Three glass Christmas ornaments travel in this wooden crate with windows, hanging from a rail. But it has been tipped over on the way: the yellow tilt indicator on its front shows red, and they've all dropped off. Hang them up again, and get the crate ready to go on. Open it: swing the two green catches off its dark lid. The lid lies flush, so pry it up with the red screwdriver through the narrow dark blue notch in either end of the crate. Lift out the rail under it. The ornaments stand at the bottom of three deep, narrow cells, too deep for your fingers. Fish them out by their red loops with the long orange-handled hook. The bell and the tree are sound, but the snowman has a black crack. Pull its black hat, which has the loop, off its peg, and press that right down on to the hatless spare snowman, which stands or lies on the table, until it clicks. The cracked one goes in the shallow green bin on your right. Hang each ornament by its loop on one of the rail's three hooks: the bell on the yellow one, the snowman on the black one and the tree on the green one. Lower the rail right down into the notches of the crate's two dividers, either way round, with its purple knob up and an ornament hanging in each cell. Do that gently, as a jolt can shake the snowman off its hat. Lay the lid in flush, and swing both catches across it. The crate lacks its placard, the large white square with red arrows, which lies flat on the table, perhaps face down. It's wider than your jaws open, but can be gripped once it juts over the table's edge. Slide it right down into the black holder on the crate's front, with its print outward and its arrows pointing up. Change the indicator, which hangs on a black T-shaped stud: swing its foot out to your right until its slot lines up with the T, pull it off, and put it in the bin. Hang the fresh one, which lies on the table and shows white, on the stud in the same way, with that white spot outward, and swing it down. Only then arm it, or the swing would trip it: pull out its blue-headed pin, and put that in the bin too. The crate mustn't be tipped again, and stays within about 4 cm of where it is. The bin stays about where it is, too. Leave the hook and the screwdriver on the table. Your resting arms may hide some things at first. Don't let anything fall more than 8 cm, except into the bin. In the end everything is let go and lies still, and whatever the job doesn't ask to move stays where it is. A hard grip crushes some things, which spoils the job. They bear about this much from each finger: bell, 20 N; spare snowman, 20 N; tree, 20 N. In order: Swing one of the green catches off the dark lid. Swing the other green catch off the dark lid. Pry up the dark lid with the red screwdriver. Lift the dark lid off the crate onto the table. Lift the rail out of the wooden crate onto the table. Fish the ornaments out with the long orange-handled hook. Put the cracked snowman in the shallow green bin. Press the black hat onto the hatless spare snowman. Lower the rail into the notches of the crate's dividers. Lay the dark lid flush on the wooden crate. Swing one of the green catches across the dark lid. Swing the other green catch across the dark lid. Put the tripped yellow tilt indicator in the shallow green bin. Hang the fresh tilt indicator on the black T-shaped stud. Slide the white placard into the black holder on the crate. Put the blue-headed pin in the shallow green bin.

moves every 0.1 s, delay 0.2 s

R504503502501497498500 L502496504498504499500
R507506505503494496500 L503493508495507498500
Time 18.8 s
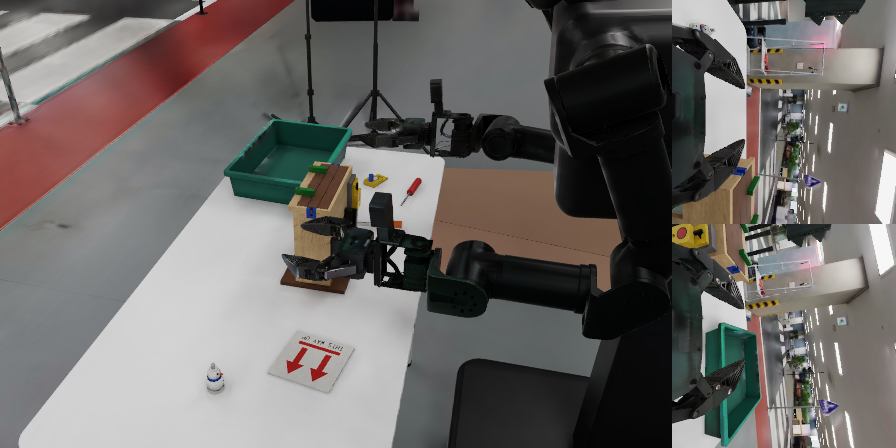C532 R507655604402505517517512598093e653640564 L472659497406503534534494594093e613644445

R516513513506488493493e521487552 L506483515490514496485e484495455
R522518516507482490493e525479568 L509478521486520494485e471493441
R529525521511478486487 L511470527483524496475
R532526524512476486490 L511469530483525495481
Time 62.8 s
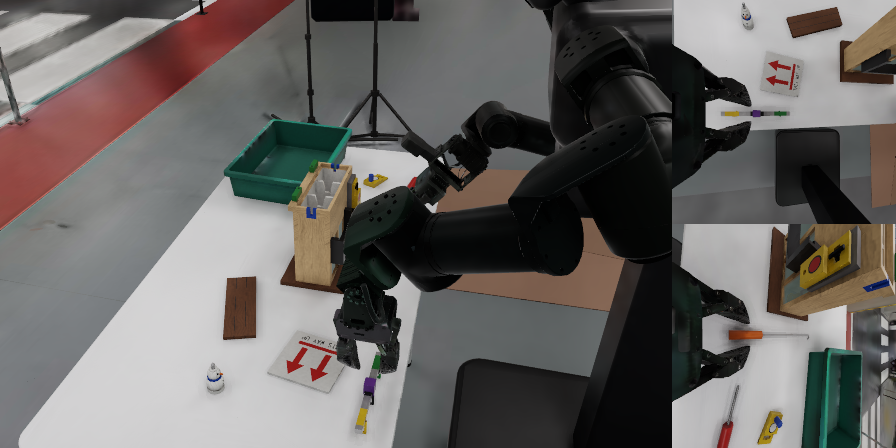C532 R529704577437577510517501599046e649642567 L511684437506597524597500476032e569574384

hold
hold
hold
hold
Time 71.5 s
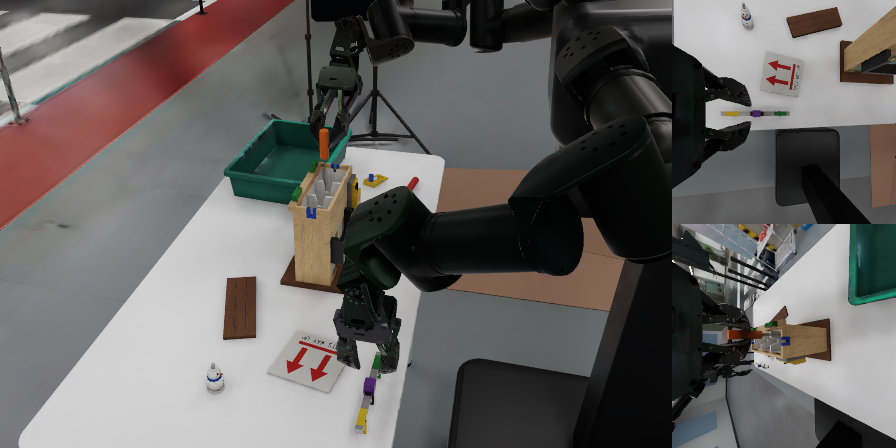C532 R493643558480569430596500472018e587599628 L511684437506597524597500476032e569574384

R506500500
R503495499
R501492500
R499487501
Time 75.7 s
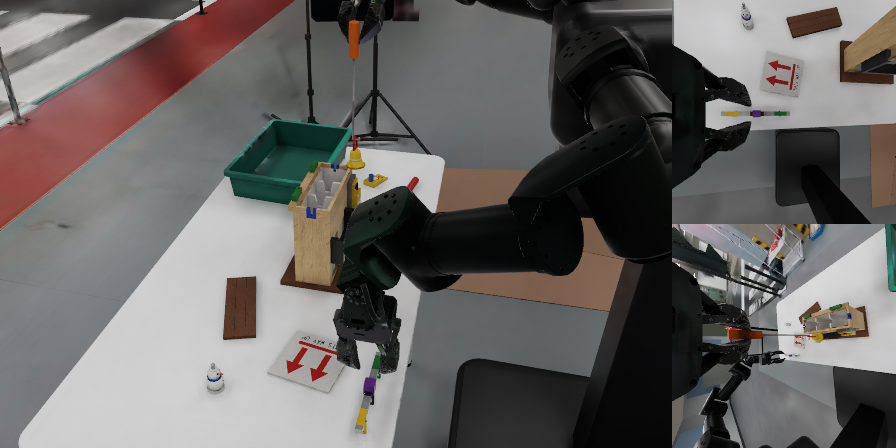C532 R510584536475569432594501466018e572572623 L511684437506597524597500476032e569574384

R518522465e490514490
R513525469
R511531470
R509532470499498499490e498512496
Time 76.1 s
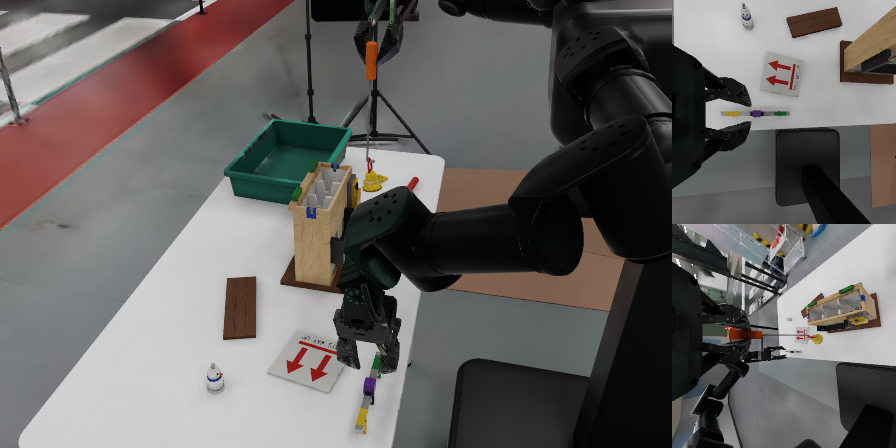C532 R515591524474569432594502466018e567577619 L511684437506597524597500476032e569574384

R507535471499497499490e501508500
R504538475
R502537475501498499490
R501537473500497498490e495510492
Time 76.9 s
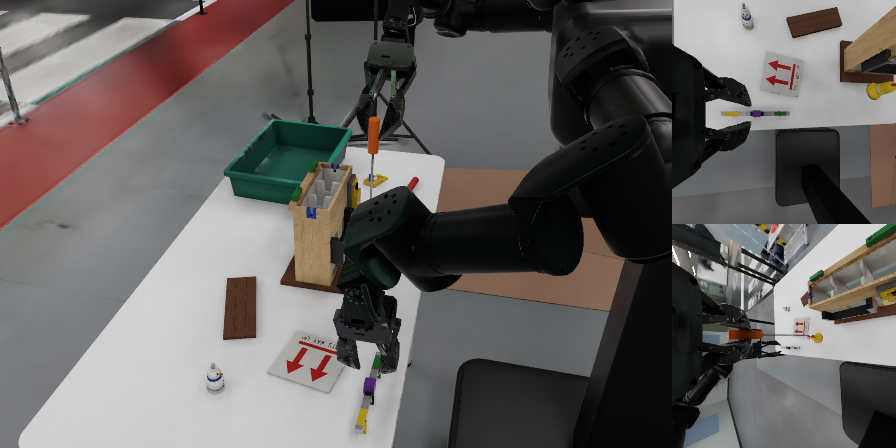C532 R514617503477568431596502471018e563587613 L511684437506597524597500476032e569574384

R495536476500497498490
R494534478
R496530483
R498527487500498499490
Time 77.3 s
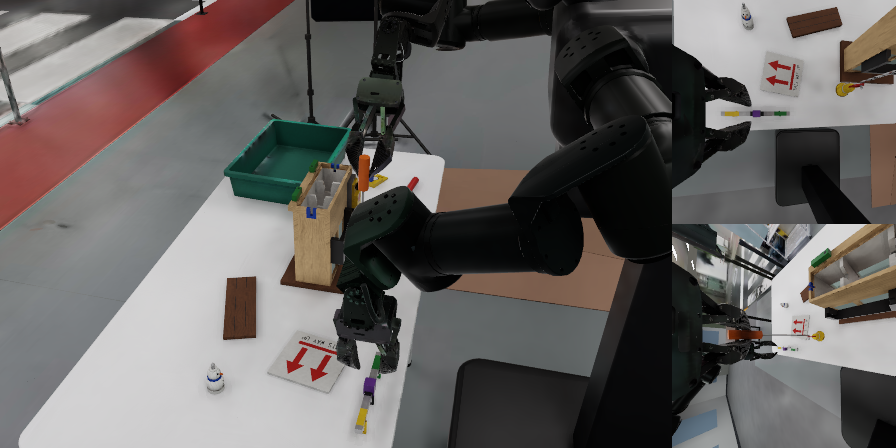C532 R509631494480569430596502473018e561593607 L511684437506597524597500476032e569574384

R500522491
R502520495
R503516497
R503515498
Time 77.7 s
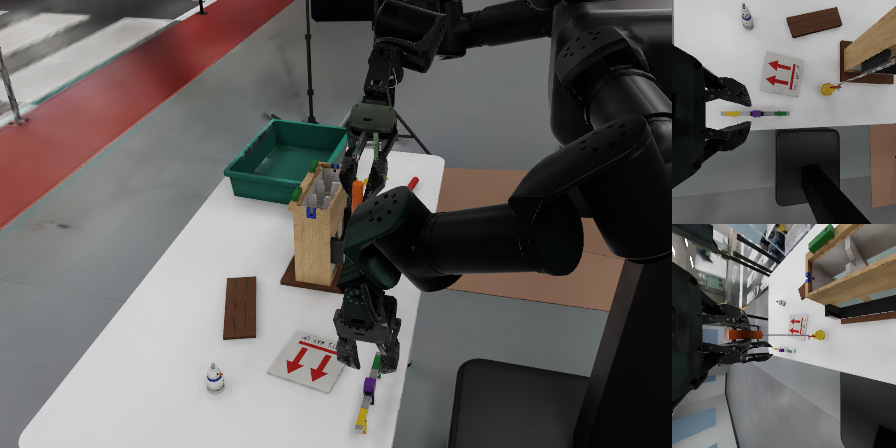C532 R508639491480569430597502475018e560596605 L511684437506597524597500476032e569574384

R502512499
R503512500
R503509500
R503507500
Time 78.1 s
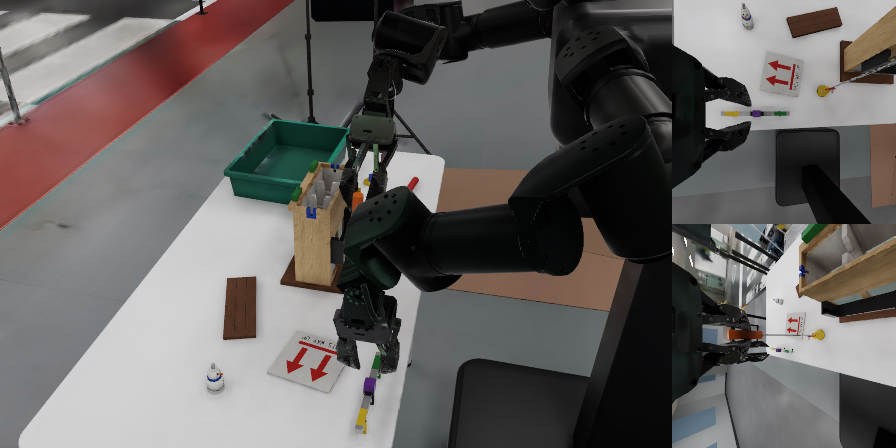C532 R508644490481569430597501475018e561598604 L511684437506597524597500476032e569574384

R500504499
R498503500
R496502501
R493500501
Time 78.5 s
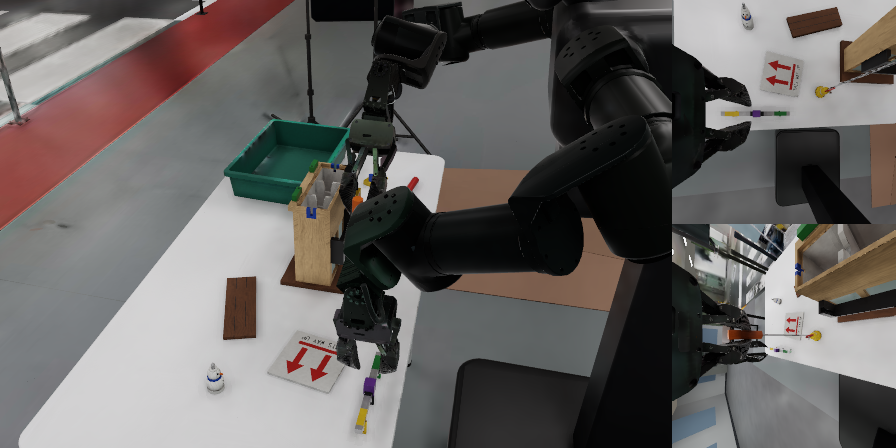C532 R508645491481569430597501475018e561599605 L511684437506597524597500476032e569574384

R491500501
R491500501
R494500500
R496500499
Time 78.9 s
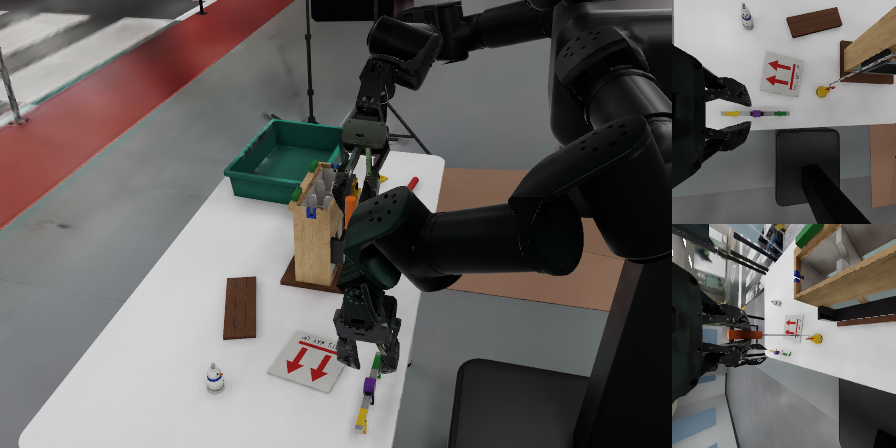C532 R504646492481569430597501475018e561598604 L511684437506597524597500476032e569574384

hold
hold
R502500499
R502500499
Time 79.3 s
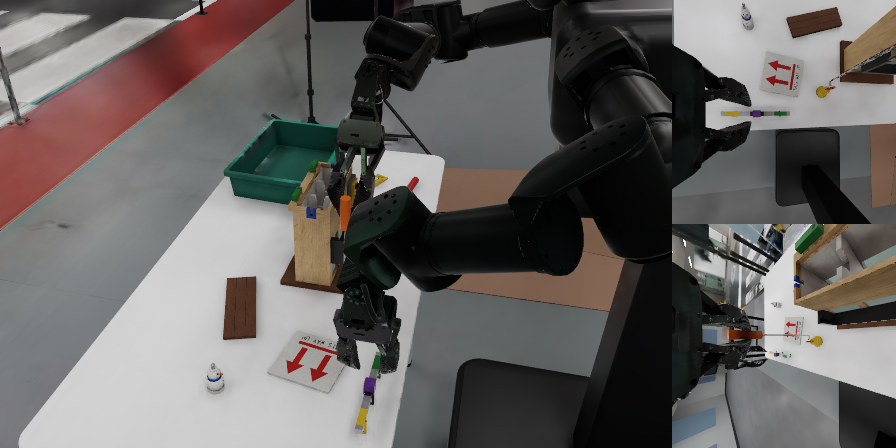C532 R503646492481569430597501475018e560597604 L511684437506597524597500476032e569574384

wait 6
R499493500
R499486500
R495473503499500501490
R494465506497500503490
R491463522492500509490
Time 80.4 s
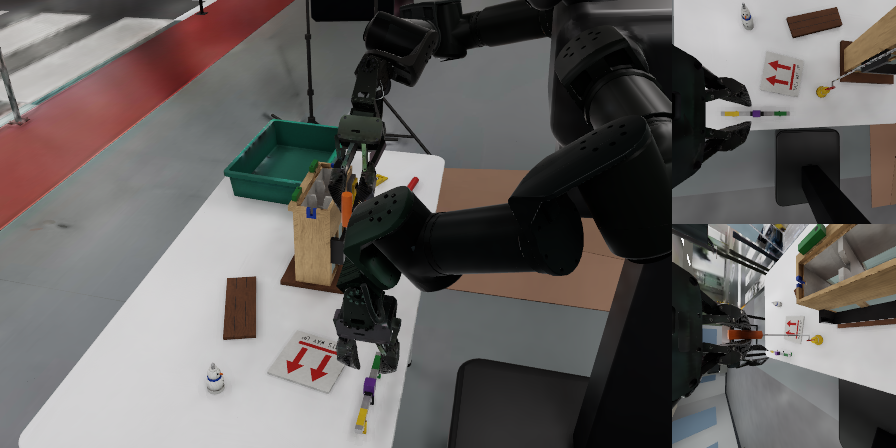C532 R503639492482568429597500475018e562596608 L511684437506597524597500476032e569574384

R491466536488501513490
R492470544487502512490
R494468541487501510490
R491464539490502508490
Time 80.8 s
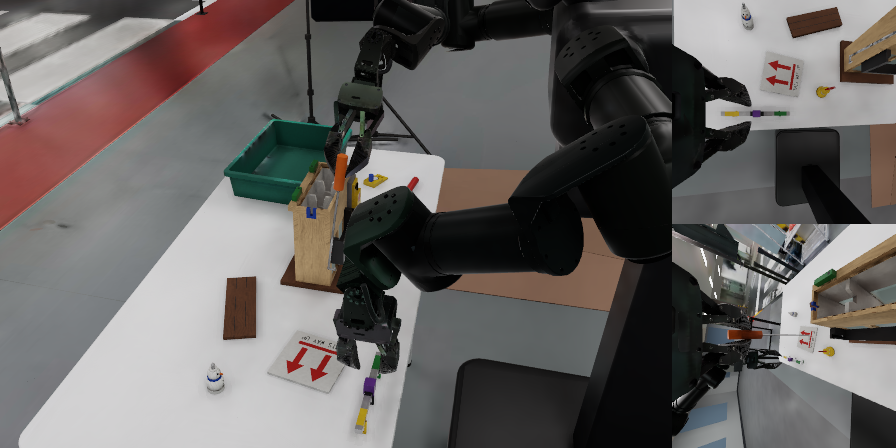C532 R500626503473553420596511475018e570594617 L511684437506597524597500476032e569574384

R490462537492504506490
R488460536496504502490
R486462537500505498490
R480467543506507494490
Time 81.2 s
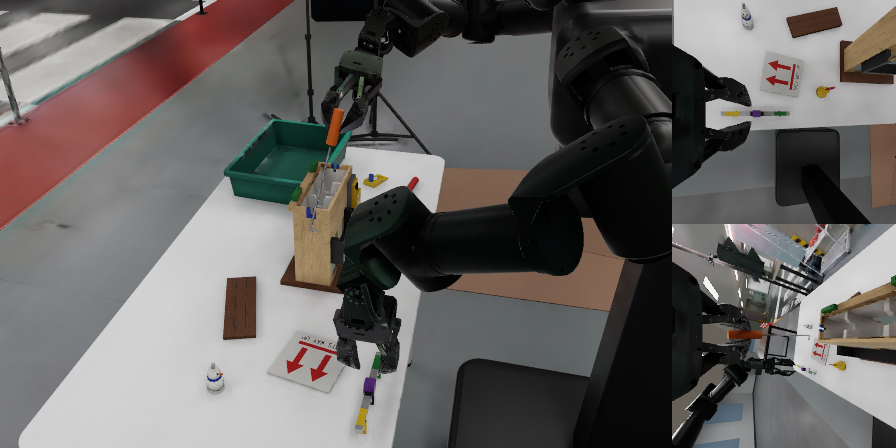C532 R497610519467542416594514470018e581590627 L511684437506597524597500476032e569574384

R479474548511507489490
R480483545513506489490
R481490538513505490490
R487498525509504492490
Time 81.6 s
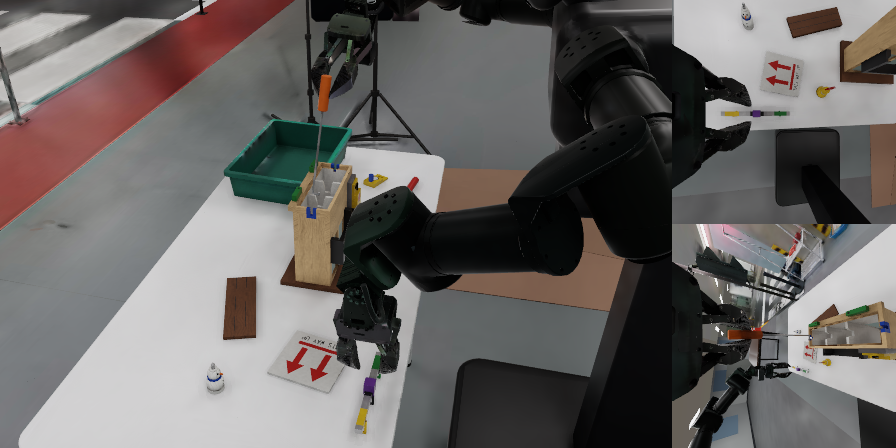C532 R491603536468557425593505464018e580581628 L511684437506597524597500476032e569574384

R491497516506503495490
R496499507503501497490
R497498502
hold
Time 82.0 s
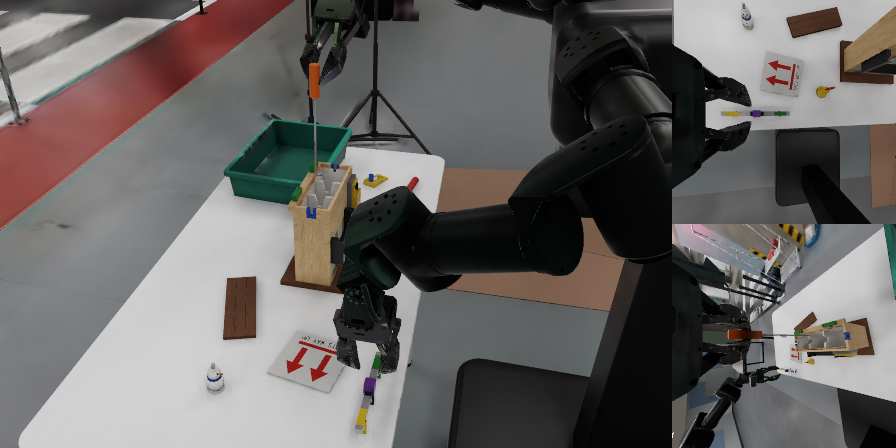C532 R488603544471567432592500461018e575573626 L511684437506597524597500476032e569574384

hold
hold
R499507500
R499514500
R500528500
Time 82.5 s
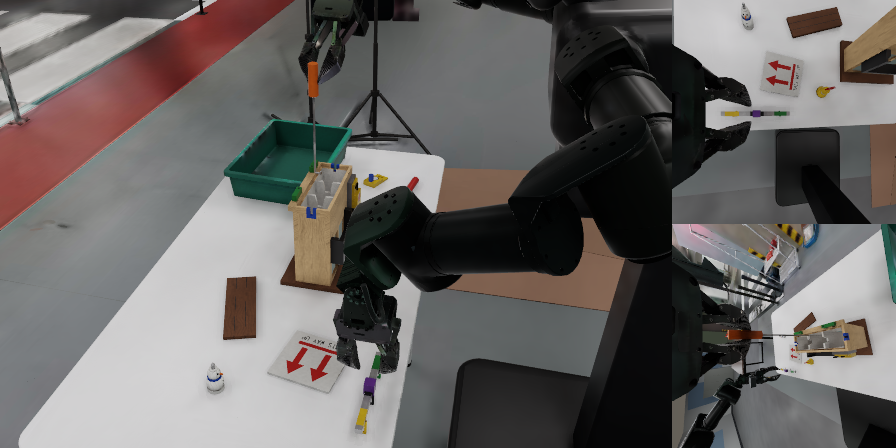C532 R487604544471567432592501461018e575574626 L511684437506597524597500476032e569574384

R500536501
R502530501
R502529501
R501533501
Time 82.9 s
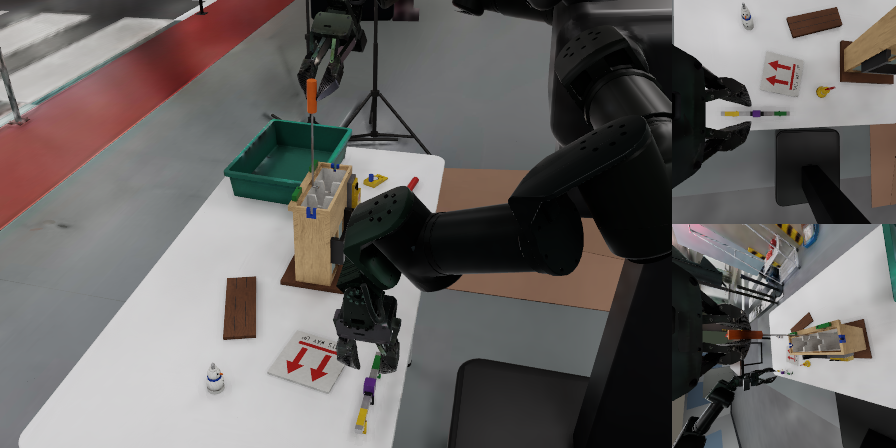C532 R487614544471567432592500461018e576578627 L511684437506597524597500476032e569574384

R502534501
R502534500
R501536500
R502533501
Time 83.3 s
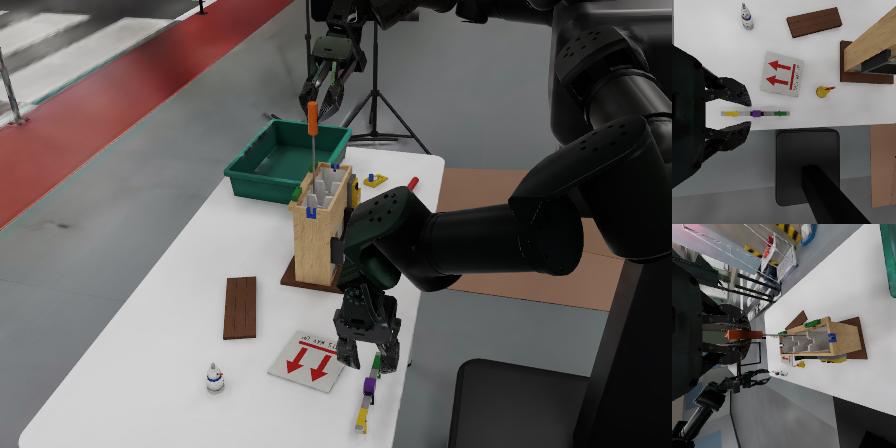C532 R487625543470567432592501461018e578583627 L511684437506597524597500476032e569574384

R502529502
R500526502
R501525502
R501520501
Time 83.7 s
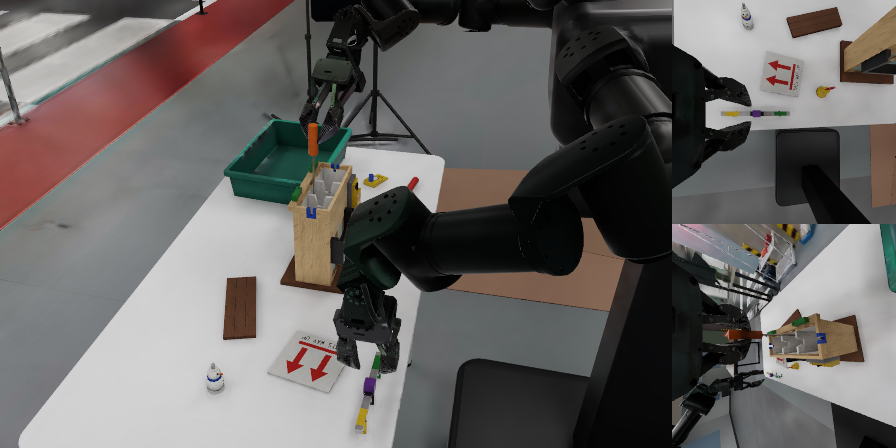C532 R487636543471567432592501461018e579588627 L511684437506597524597500476032e569574384

R503511499
R505505498
R506502498
R506501499
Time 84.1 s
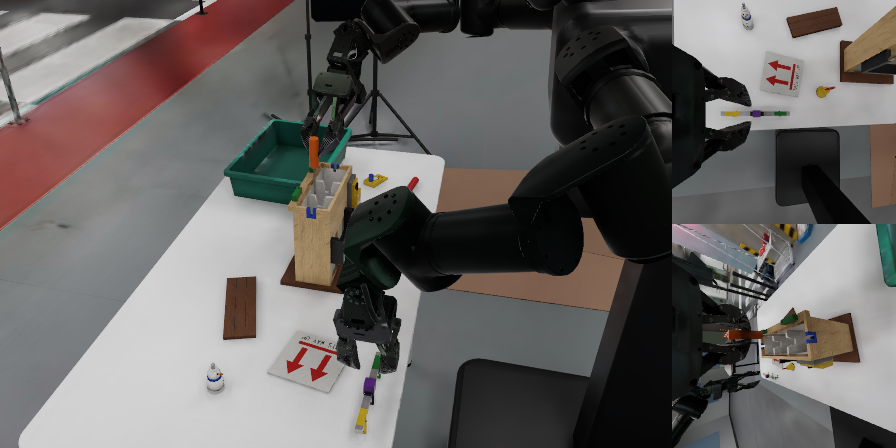C532 R488641543471567432592500461018e580590627 L511684437506597524597500476032e569574384

R506501498
R505500498
R503496499
R501492501
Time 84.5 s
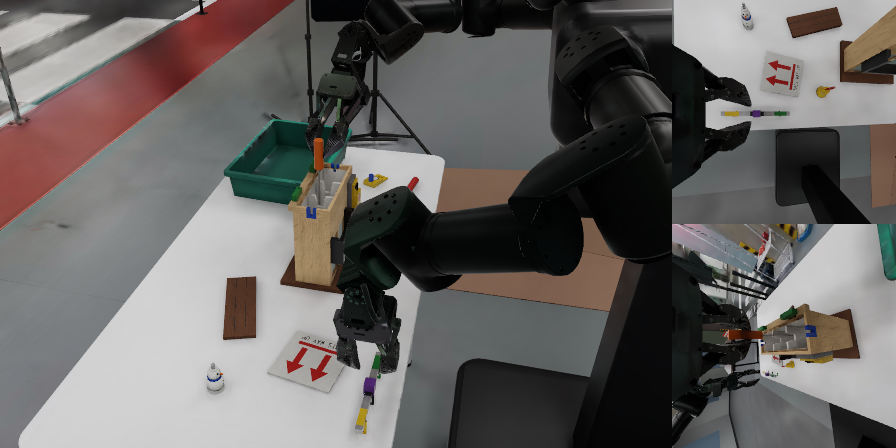C532 R490641542471567432592500461018e581590627 L511684437506597524597500476032e569574384

R499488501
R499485501
R499478500
R499471501
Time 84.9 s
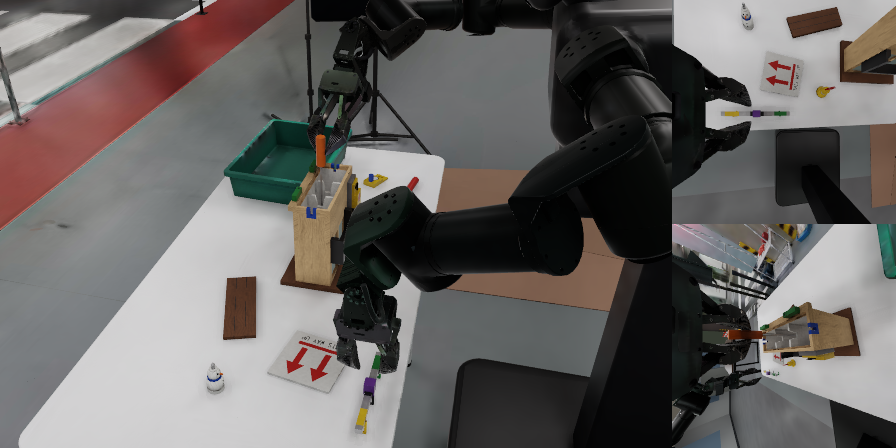C532 R491638542471568432592500461018e581588628 L511684437506597524597500476032e569574384

R498463501
R498459501
R497457500
R498456499
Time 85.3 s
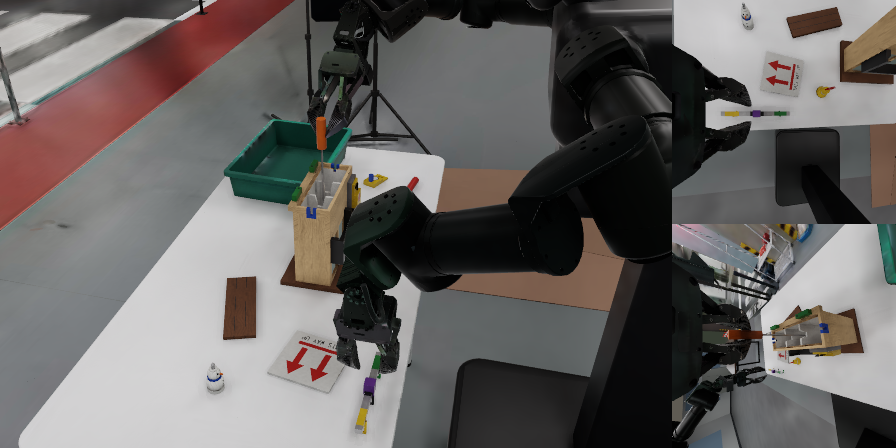C532 R491626543472568432592499460018e580583628 L511684437506597524597500476032e569574384

R498456499
R497456500
R497457500
R498457500
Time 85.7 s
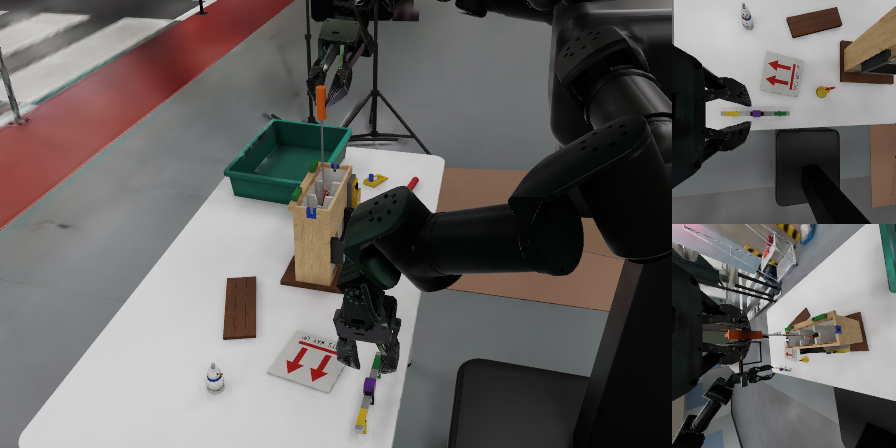C532 R491610542472568432592499461018e577576627 L511684437506597524597500476032e569574384

R498457499
R498456499
R498464499
R498472500
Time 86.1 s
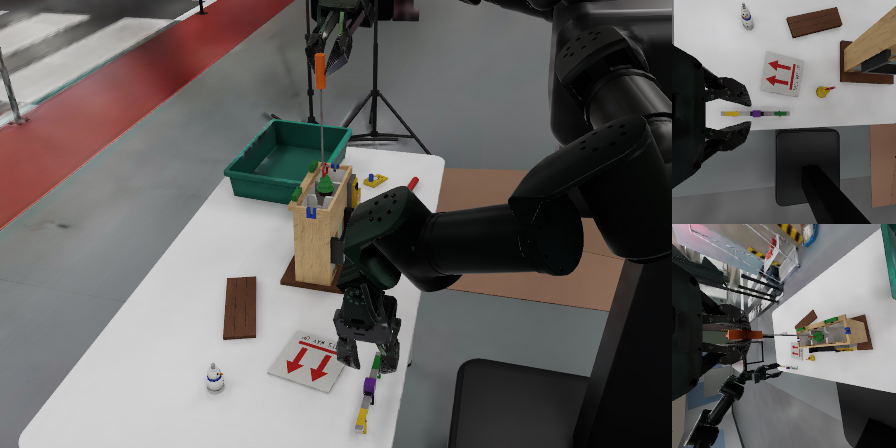C532 R491594542472568432592499461018e575569626 L511684437506597524597500476032e569574384

R499486500
R499494500
hold
hold
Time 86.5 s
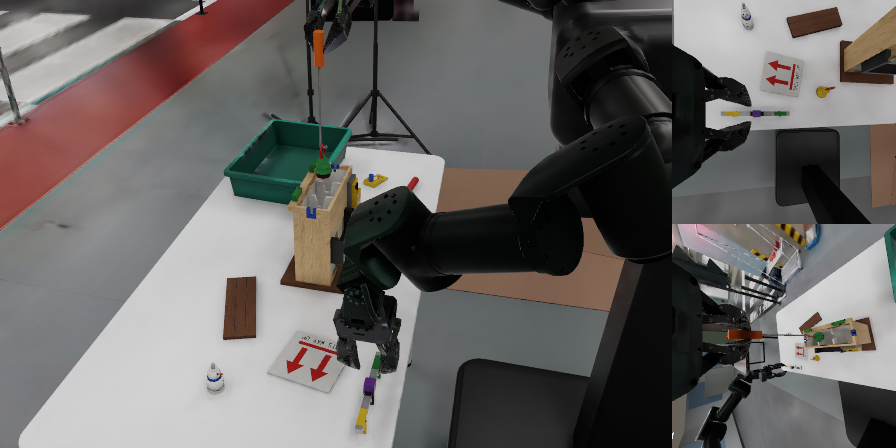C532 R490587543471567432592500461018e574565624 L511684437506597524597500476032e569574384

hold
R502498500
R505497500
R511493501
R515491503500499501490
R523490500
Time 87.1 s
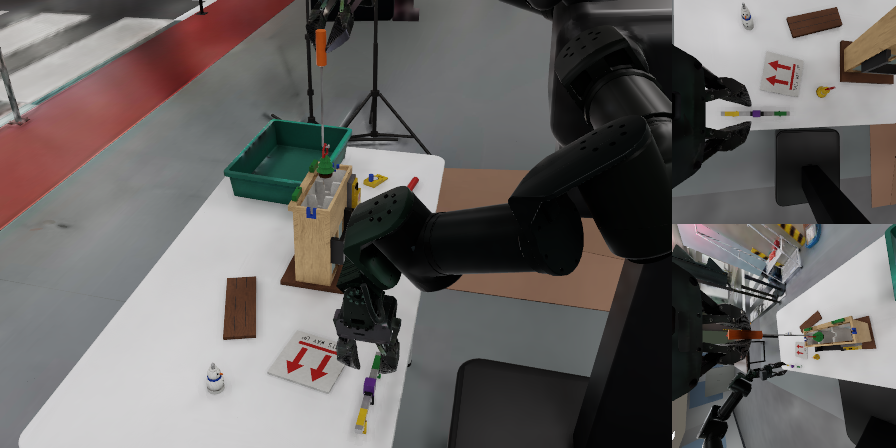C532 R494586542472567432592500461018e575564626 L511684437506597524597500476032e569574384

R530493497500498500490
R534499492501497501490
R535507488
R534516483500498500490
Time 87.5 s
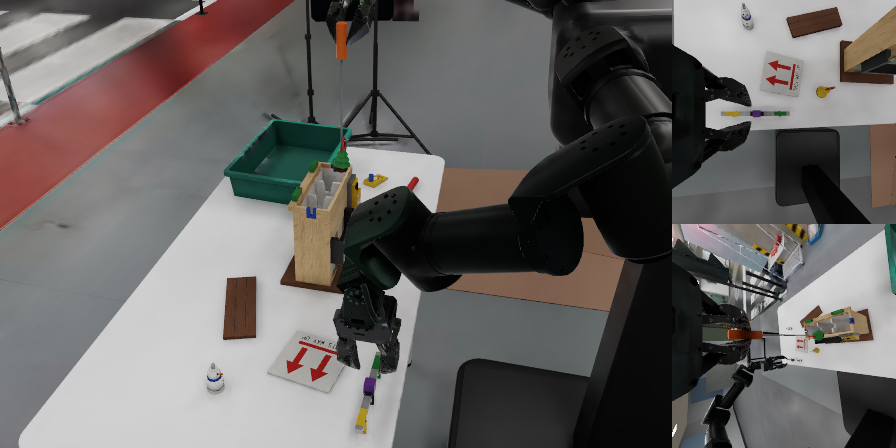C532 R506584540473567431593501464018e579565628 L511684437506597524597500476032e569574384

R531522481500497500490
R526529481500497499490e509510506
R522533481500497500490e508511505
R516539484501498499490
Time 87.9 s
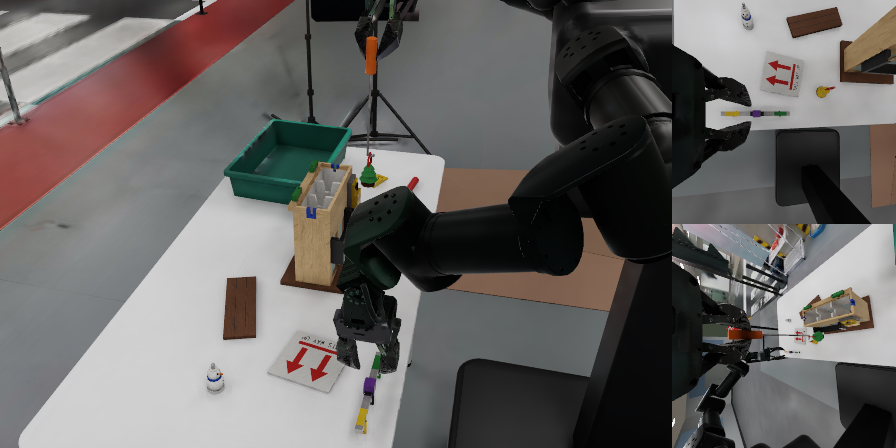C532 R517590532475567430594501467018e582569630 L511684437506597524597500476032e569574384

R513542483500497499490
R508544485500497499490
R505547488500498498490
R499547491500498498490
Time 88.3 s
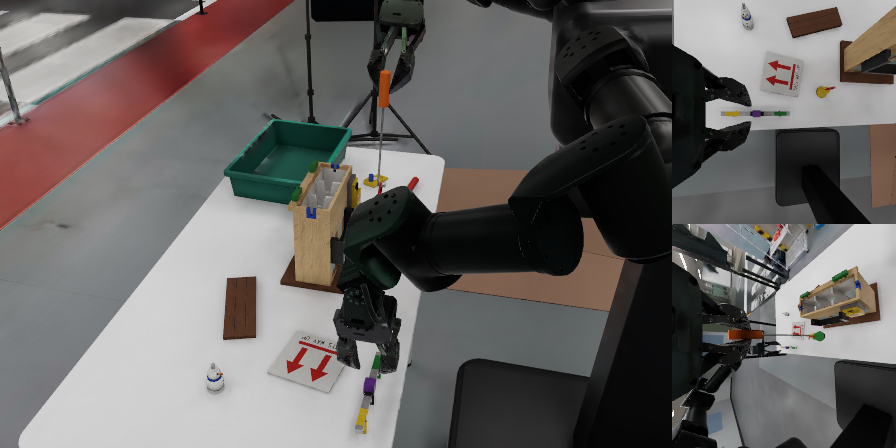C532 R521605526477567429596502471018e583575631 L511684437506597524597500476032e569574384

R496547492500497498490
R495545494500497498490
R493544496500498498490
R494539497
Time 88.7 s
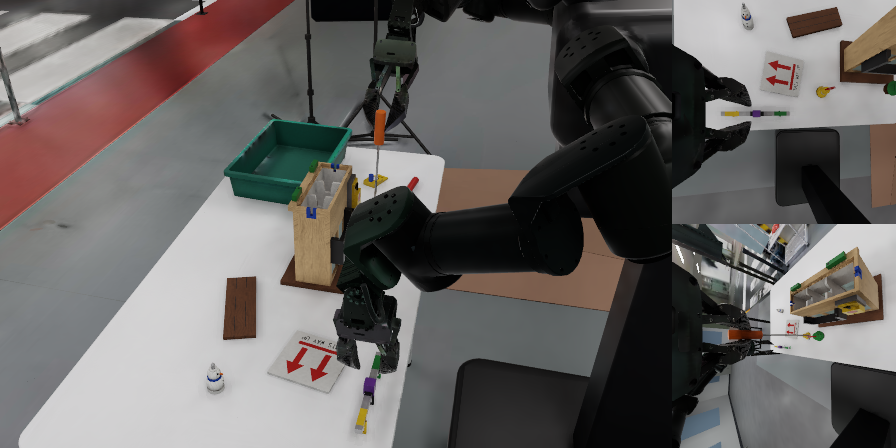C532 R517624523479567429597502474018e583584630 L511684437506597524597500476032e569574384

R496534497
R498527498499499498490
R501523499
R502519500
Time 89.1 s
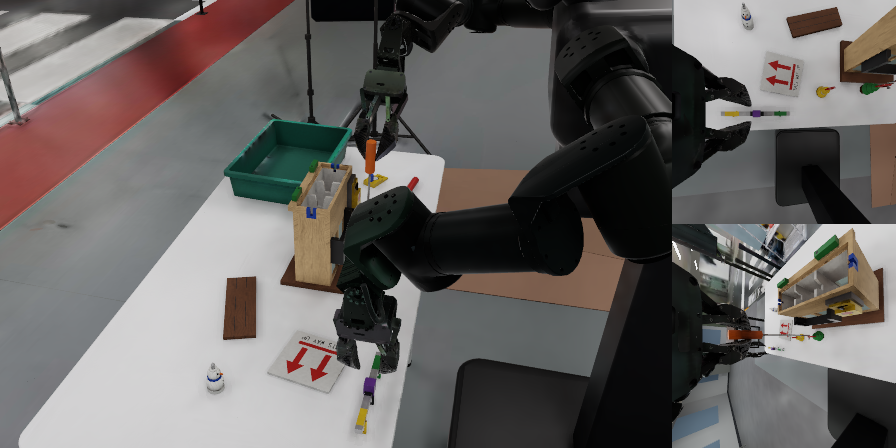C532 R515635522481567428597501475018e583589629 L511684437506597524597500476032e569574384

R503516499
R502514500
R502513500
R502510500
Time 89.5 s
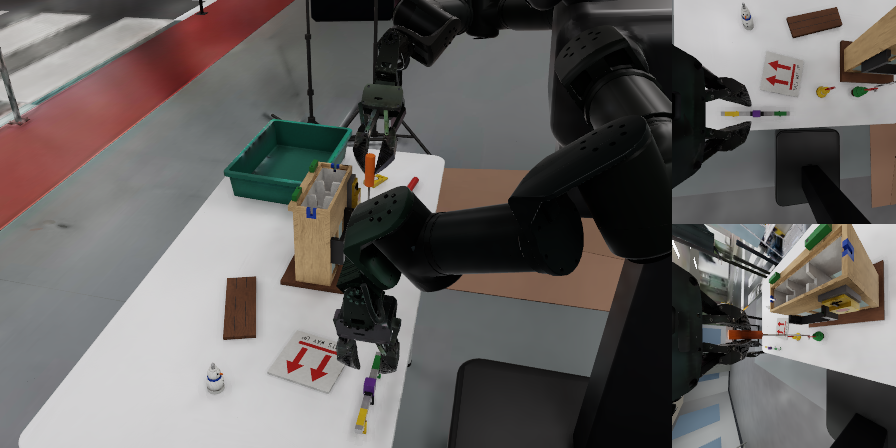C532 R515641522481567428597501475018e583592628 L511684437506597524597500476032e569574384

R501508500
R499505501
R498503501
R495502501
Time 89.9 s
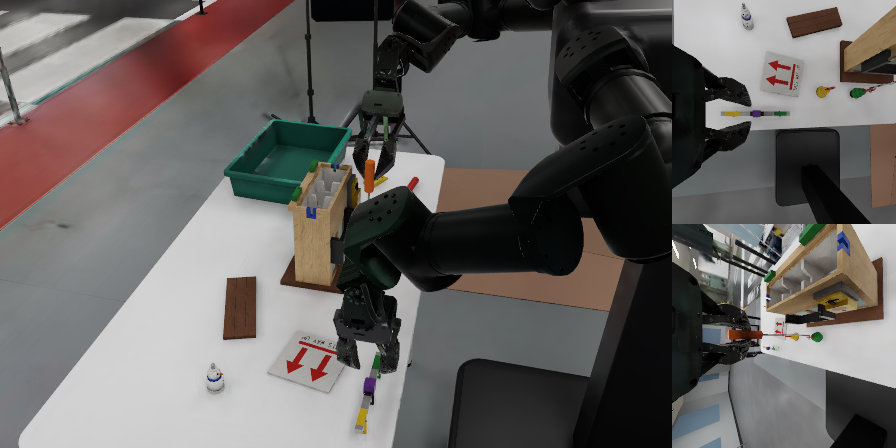C532 R514643522481567428597501475018e583593628 L511684437506597524597500476032e569574384

R493501502
R492501502
R491501502
R493501501
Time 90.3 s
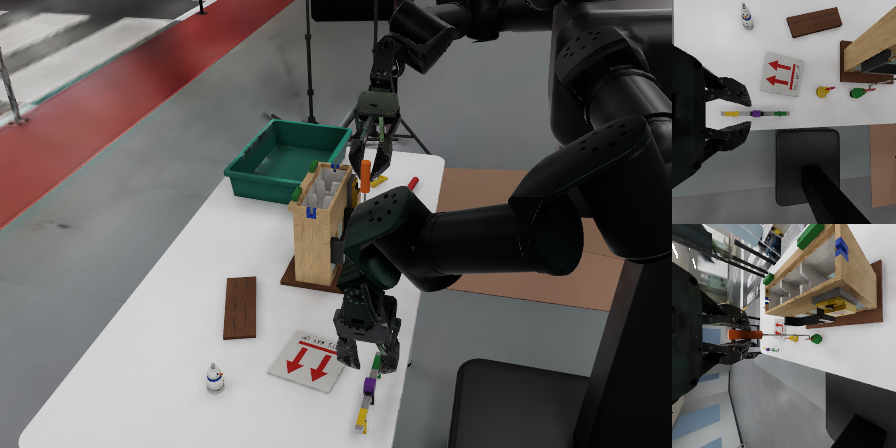C532 R512643523481567428597500475018e583593627 L511684437506597524597500476032e569574384

R495500501
hold
hold
hold
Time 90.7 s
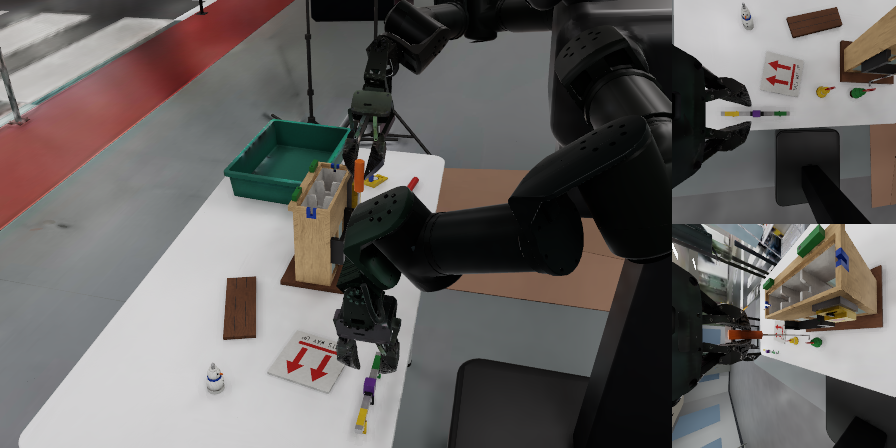C532 R510643524481567428597500475018e582593627 L511684437506597524597500476032e569574384

hold
R500494500
R499487500
R496474500500499499490
R495466499500499498490
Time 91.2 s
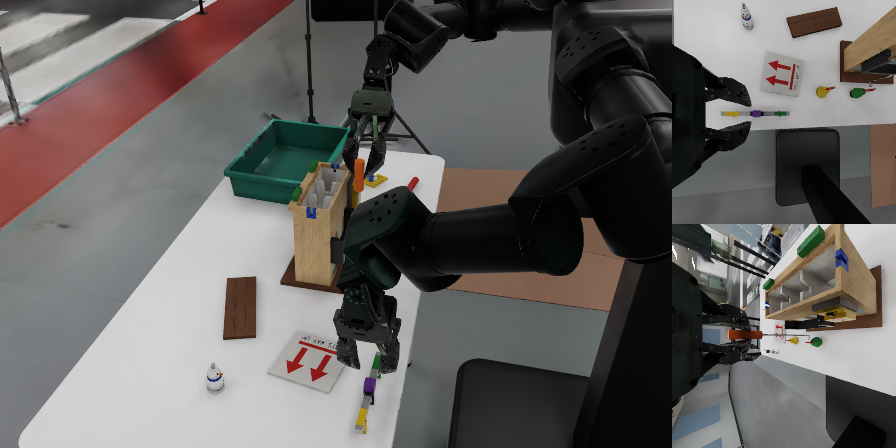C532 R510642524482567428597500475018e580591626 L511684437506597524597500476032e569574384

R488456496500498491490
R485452492499497484490
R477446489498496485490
R478446489498495486490
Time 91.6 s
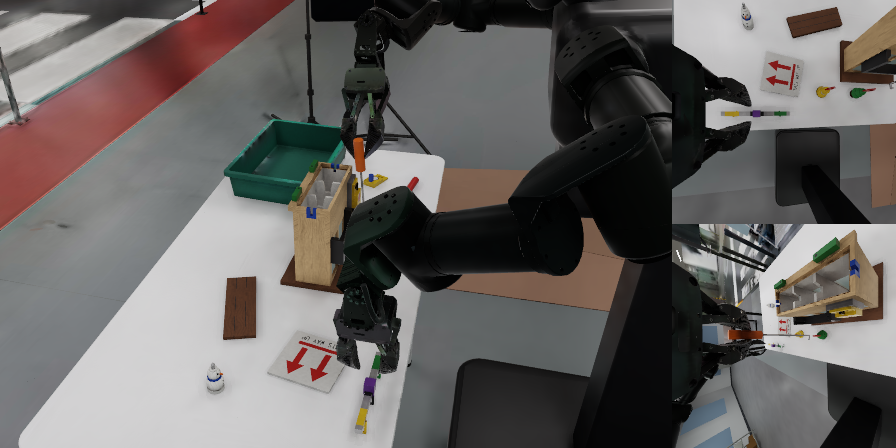C532 R507624521498568427596481480018e570581620 L511684437506597524597500476032e569574384

R476448490498494490490
R474450491498494494490
R467461501498491505490
R461471509498489516490
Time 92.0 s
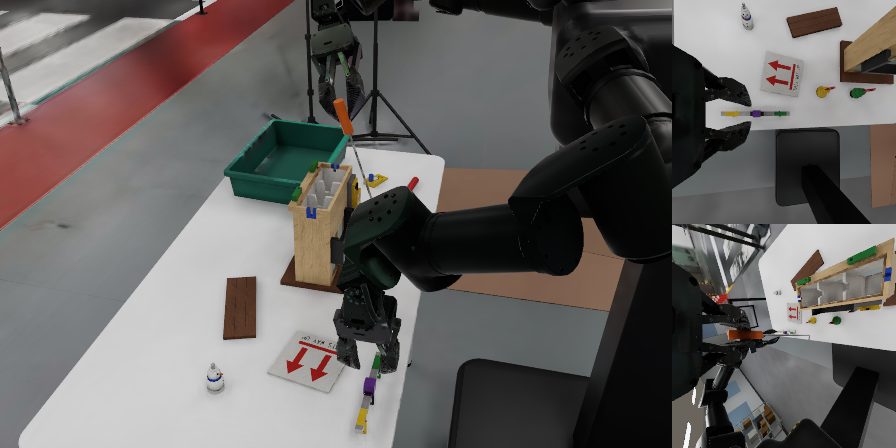C532 R500606518514565425594467489018e559571610 L511684437506597524597500476032e569574384

R466492517499491519490
R474507520500493520490
R483513517500496513490
R490511512500498508490
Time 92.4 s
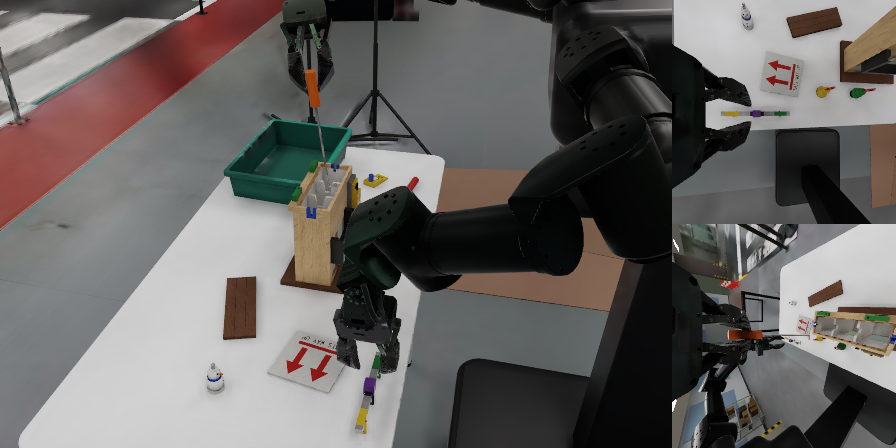C532 R486600523508567426600494505018e556567606 L511684437506597524597500476032e569574384

R496506505500499504490
R499503503e502497502
R500502501e501496501
R499501502
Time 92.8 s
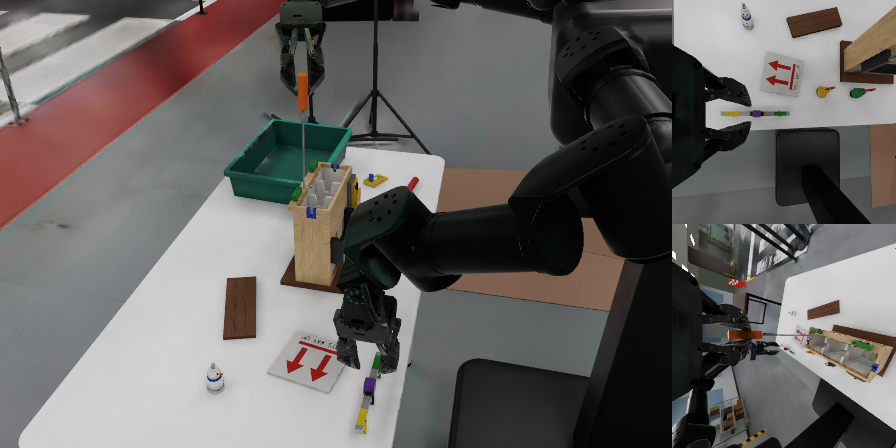C532 R484602525505567426600500507018e558569608 L511684437506597524597500476032e569574384

R499500502
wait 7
R500507500
R500514501
R500527501
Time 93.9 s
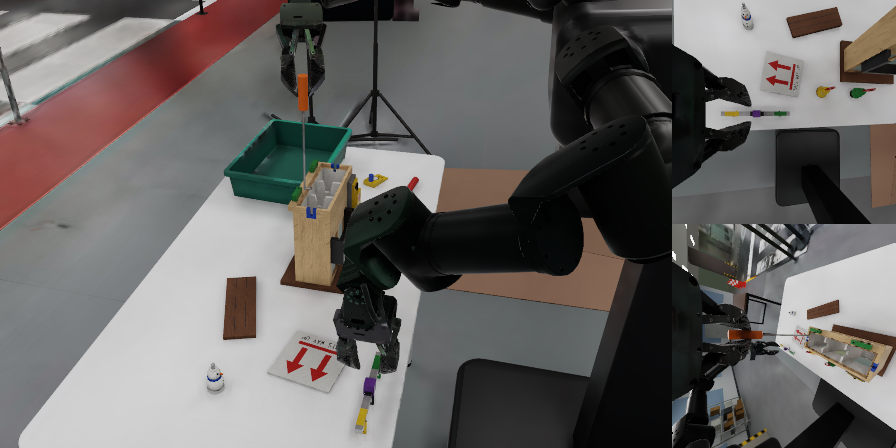C532 R484603526504567426600501506018e558569609 L511684437506597524597500476032e569574384

R500536501
R502541500
R502540500
R502531500
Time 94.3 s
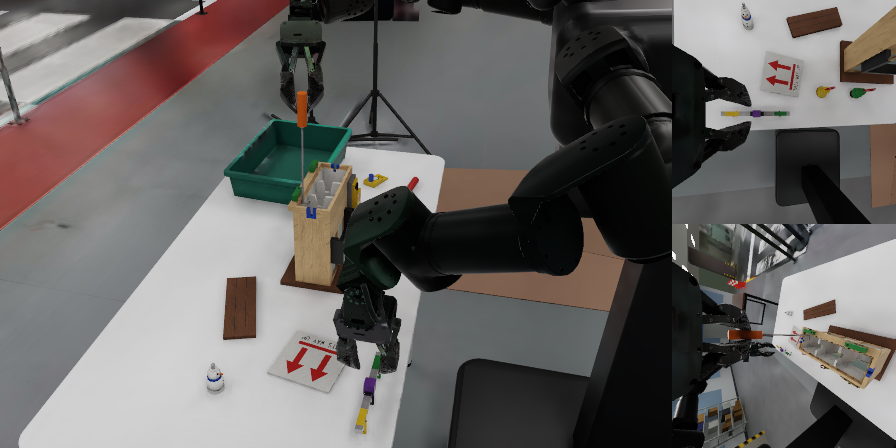C532 R483614526503567426600502506018e559574609 L511684437506597524597500476032e569574384

R502531500
R500535501
R501529501
R502523500
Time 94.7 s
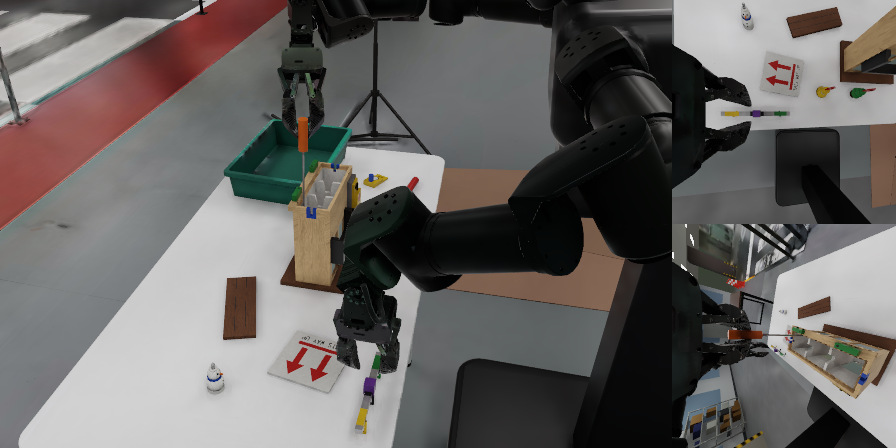C532 R483627526504567426600502506018e559579610 L511684437506597524597500476032e569574384

R501521498
R501522499
R501519499
R503511499
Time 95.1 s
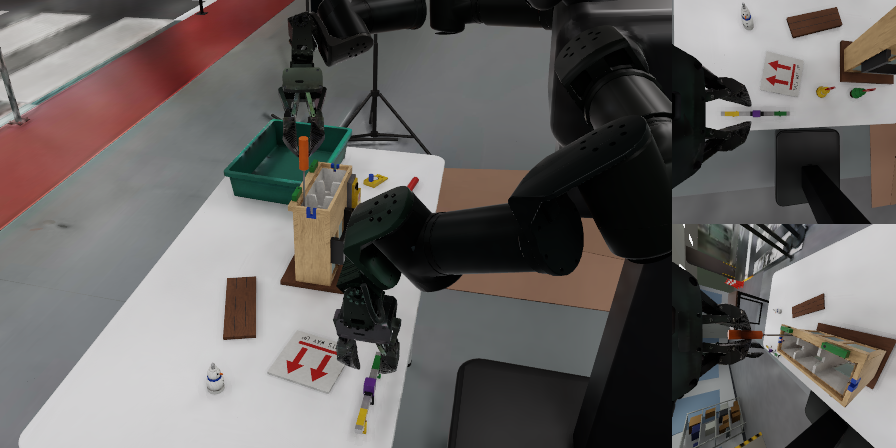C532 R483635527504567426600501506018e560583609 L511684437506597524597500476032e569574384

R506505499
R508501500
R508501501
R508502501
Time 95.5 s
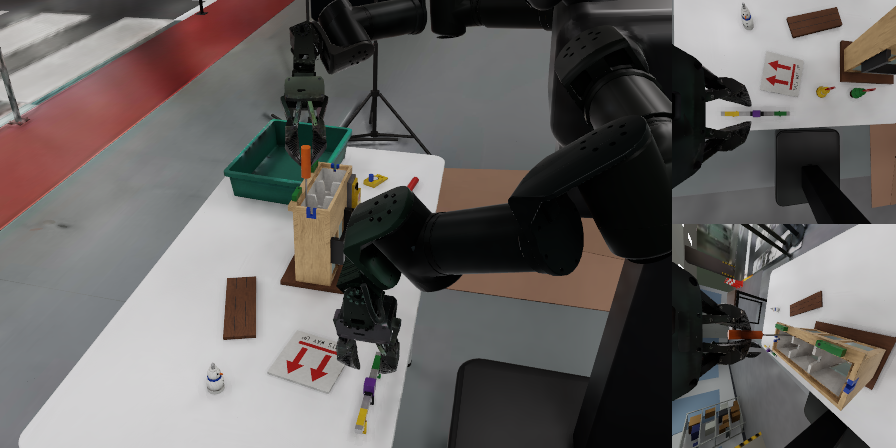C532 R485637526504567426600501506018e561585610 L511684437506597524597500476032e569574384

R507502500
R505497500e501494503
R502493500
R499489501
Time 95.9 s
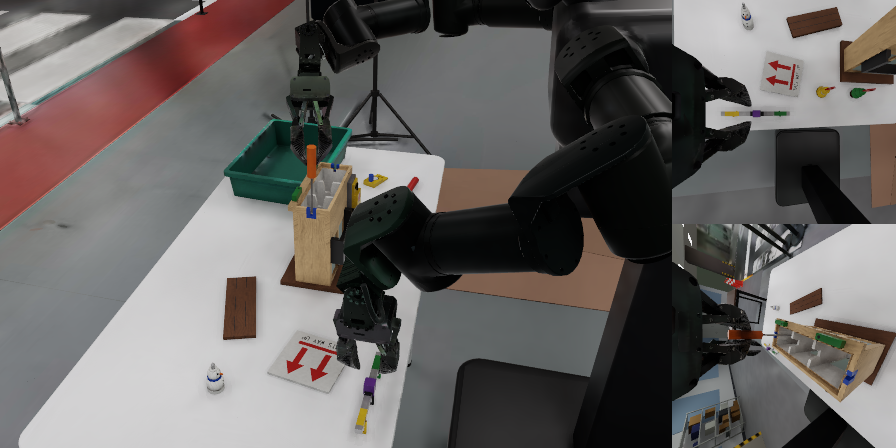C532 R488637526504567426600500506018e562584612 L511684437506597524597500476032e569574384

R500487500
R500480500
R499472500
R499463500
